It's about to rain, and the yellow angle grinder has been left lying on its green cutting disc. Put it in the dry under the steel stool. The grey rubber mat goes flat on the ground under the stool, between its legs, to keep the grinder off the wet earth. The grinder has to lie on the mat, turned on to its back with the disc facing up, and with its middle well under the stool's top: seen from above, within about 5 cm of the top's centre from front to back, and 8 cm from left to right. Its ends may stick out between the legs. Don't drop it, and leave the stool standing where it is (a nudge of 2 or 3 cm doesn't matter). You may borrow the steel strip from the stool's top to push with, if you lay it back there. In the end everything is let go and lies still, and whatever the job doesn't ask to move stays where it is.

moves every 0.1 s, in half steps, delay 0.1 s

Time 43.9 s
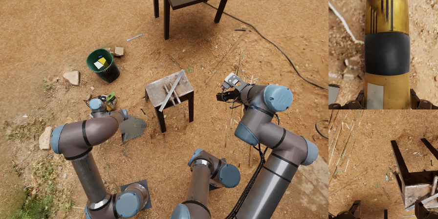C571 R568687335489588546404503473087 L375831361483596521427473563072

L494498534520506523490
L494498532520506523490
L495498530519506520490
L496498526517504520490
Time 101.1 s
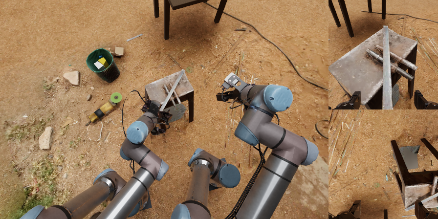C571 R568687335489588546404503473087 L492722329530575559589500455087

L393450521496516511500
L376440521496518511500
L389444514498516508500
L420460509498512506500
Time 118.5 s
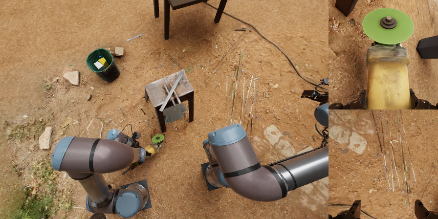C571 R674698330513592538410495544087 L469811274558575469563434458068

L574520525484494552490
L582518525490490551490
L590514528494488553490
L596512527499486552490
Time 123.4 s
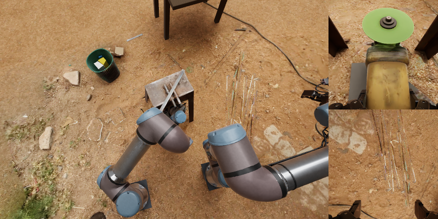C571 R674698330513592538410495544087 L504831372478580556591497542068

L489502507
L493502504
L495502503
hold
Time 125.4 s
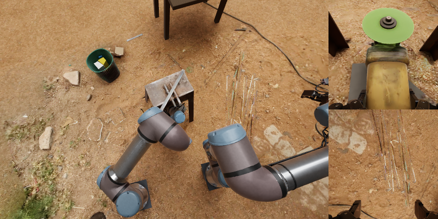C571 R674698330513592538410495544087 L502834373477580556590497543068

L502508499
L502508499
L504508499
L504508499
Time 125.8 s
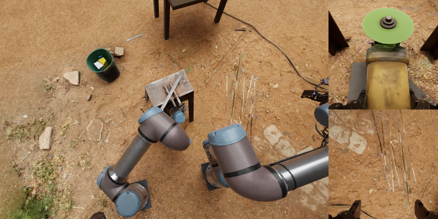C571 R674698330513592538410495544087 L502835373477580556590497543068

L504508499
L502506499500500500518
L502504499500500500518
L502502499500500500518
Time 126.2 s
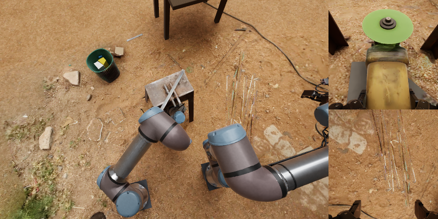C571 R674698330513592538410495544087 L502836373477580556590497543068

L502500499500500500518
L502500499500500500518
L503502497
L501502496
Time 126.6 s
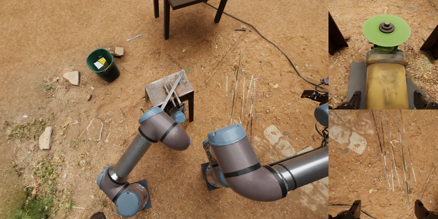C571 R674698330513592538410495544087 L502836373477579556590496543086

hold
hold
hold
hold
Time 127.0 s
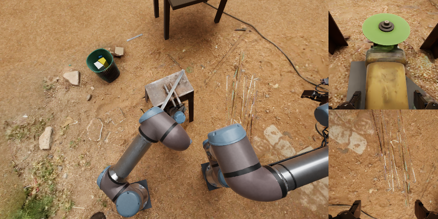C571 R674698330513592538410495544087 L503836372477580556590497543086

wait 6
L504490495
L505482489
L508472481
L511468476
L512464474
L513462473
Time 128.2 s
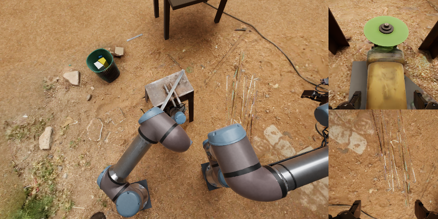C571 R674698330513592538410495544087 L504833370477580556590497543086

L511462472
L511462470
L510470476
L507478483
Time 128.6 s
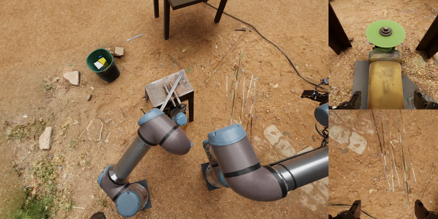C571 R674698330513592538410495544087 L505828367477580556590497543086

L505488489
L502494494
L501498496
hold
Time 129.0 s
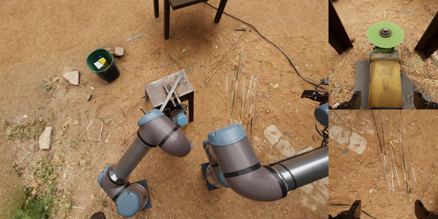C571 R674698330513592538410495544087 L505827366477580556590497543086

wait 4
L518496474493510502500
L558486399470536508500
L599470288444574512500
L588472301448568511500
L591460210429596514500
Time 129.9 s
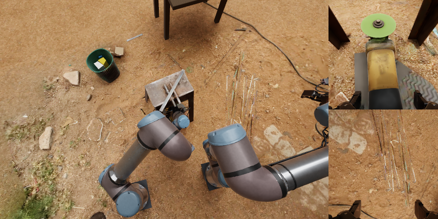C571 R674698330513592538410495544087 L513825352483586548596504526086

L560470270445574510500
L545462204433592513500
L524470271449570509500
L505464240443578510500
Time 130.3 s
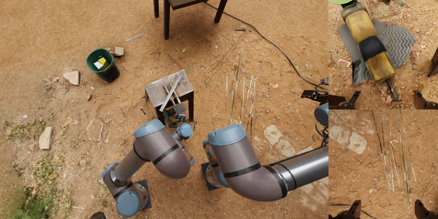C571 R674698330513592538410495544087 L521820320492595529599511489086

L490468273450566508500
L488476329463550505500
L489484388476532503500
L492492439487518500500
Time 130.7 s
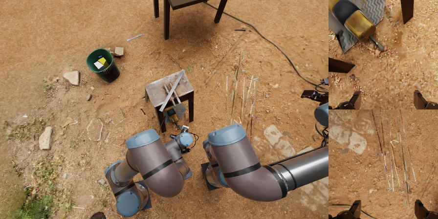C571 R674698330513592538410495544087 L520817296494599512592510463086

L497496470494508500500
L498498485
L500500494
hold
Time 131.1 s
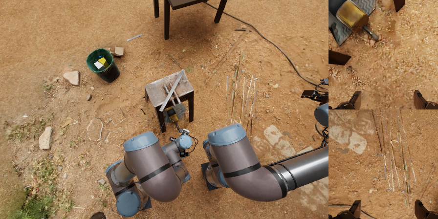C571 R674698330513592538410495544087 L520816292495599510591509460086

hold
hold
hold
hold
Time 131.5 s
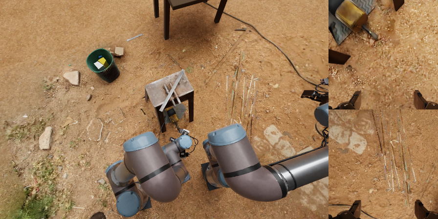C571 R674698330513592538410495544087 L520816292495599509591509459086

hold
hold
hold
hold
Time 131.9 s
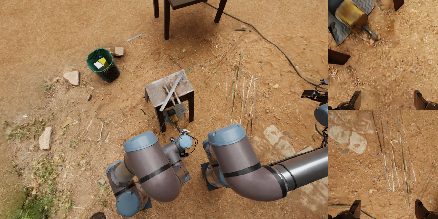C571 R674698330513592538410495544087 L520816292495599509591509459086

hold
hold
hold
hold
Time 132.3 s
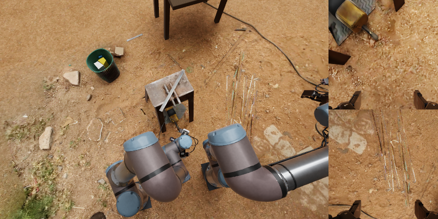C571 R674698330513592538410495544087 L520816292495599510591509460086

done
